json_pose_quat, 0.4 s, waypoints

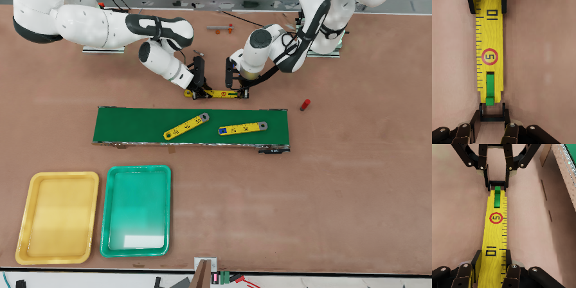R 284 -8 16, 1 64 -77, 100 -1 0, 34. L 285 140 17, -1 -7 -100, -100 2 1, 34. Camera 865 19 1036, -32 1 -95, -1 100 1
{"right": {"position": [0.284, -0.008, 0.016], "rotation": [0.239, -0.668, -0.661, -0.244], "gripper": 0.034}, "left": {"position": [0.285, 0.140, 0.017], "rotation": [0.028, 0.699, -0.714, 0.024], "gripper": 0.034}}

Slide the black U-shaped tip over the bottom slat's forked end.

{"right": {"position": [0.286, -0.008, 0.008], "rotation": [0.239, -0.670, -0.660, -0.243], "gripper": 0.000}, "left": {"position": [0.286, 0.133, 0.017], "rotation": [0.028, 0.699, -0.714, 0.023], "gripper": 0.000}}
